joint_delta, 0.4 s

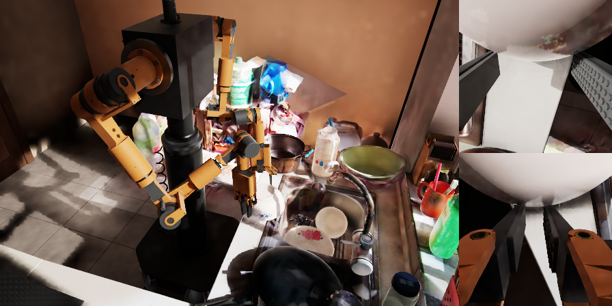R joints 122 -91 -126 -95 17 117 -29, 304 -113 234, 9 0 -100, 94 -34 8, 16. L joints -89 -103 153 -106 13 108 20, 319 68 222, 14 -8 -99, -97 -22 -12, 63. Torso joints 10. Base. Camera 536 -962 1105, -28 78 -56, 94 33 0

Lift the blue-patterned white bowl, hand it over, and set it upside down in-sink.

R565489522599514469466499 L428484435573449470533497 B500500500
